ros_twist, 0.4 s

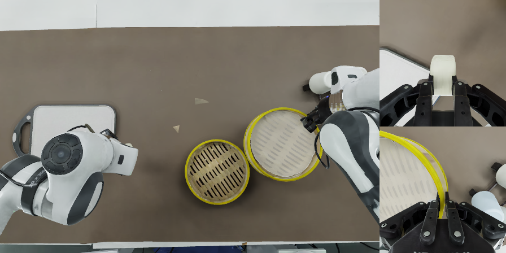R 547 -335 152, -8 10 -99, 69 -71 -13, 12. L 458 228 146, 0 -1 -100, -88 -47 0, 26. Camera 457 11 896, 10 1 -99, -2 -100 -2

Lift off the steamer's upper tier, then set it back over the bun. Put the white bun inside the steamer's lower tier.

right_twist: {linear: {x: -0.001, y: 0.002, z: 0.001}, angular: {x: 0.00, y: 0.00, z: 0.00}}
right_gripper: {position: 0.000}
left_twist: {linear: {x: -0.029, y: -0.114, z: 0.008}, angular: {x: -0.01, y: 0.01, z: -0.29}}
left_gripper: {position: 0.001}
